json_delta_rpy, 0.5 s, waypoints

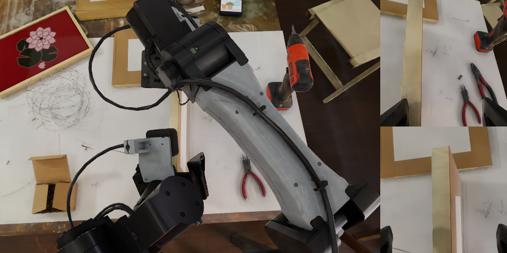R 417 13 245, 50 7 -86, -6 -99 -12, 89. L 230 8 246, 70 -33 -63, -9 -92 38, 65. Camera 132 0 702, 34 -2 -94, -5 -100 0

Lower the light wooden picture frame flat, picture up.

{"right": {"position": {"x": 3.4, "y": 1.6, "z": -31.3}, "rotation": {"roll": -10.2, "pitch": 0.9, "yaw": -0.7}}, "left": {"position": {"x": -5.6, "y": 0.0, "z": -20.5}, "rotation": {"roll": 2.0, "pitch": 3.9, "yaw": -0.4}, "grip": 0.66}}
